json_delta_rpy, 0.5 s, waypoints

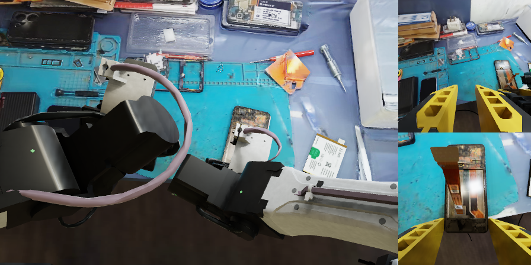R 191 -99 21, 49 -12 -87, -22 -98 1, 69. L 238 68 169, 71 -16 -69, -22 -97 -1, 28. Camera 2 0 702, 37 -4 -93, 2 -100 5

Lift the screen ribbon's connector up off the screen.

{"right": {"position": {"x": 1.5, "y": -0.1, "z": 0.1}, "rotation": {"roll": 0.0, "pitch": 0.0, "yaw": 0.3}, "grip": 0.92}, "left": {"position": {"x": 0.3, "y": -0.3, "z": 0.1}, "rotation": {"roll": 0.1, "pitch": -0.6, "yaw": 0.2}, "grip": 0.30}}
